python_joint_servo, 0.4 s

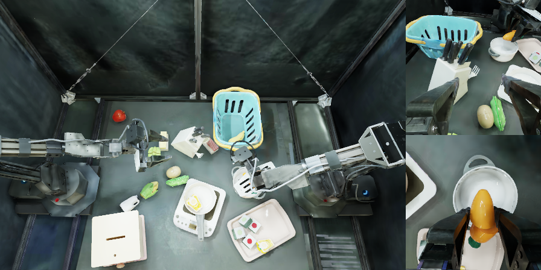R joints 8 -10 41 -19 58 77, 13 -193 103, 27 7 -96, 52 -85 8, 30. L joints 19 -21 60 22 -22 -22, 97 97 197, 17 -93 -33, -98 -21 7, 60. Camera -254 -9 1002, 45 -2 -89, 0 -100 2
right.servo_j([0.137, -0.173, 0.707, -0.333, 1.019, 1.339])
right.gripper.move(0.030)
left.servo_j([0.337, -0.361, 1.045, 0.380, -0.378, -0.388])
left.gripper.move(0.060)

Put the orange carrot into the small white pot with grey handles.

right.servo_j([0.043, 0.008, 0.838, -0.391, 0.753, 1.384])
right.gripper.move(0.000)
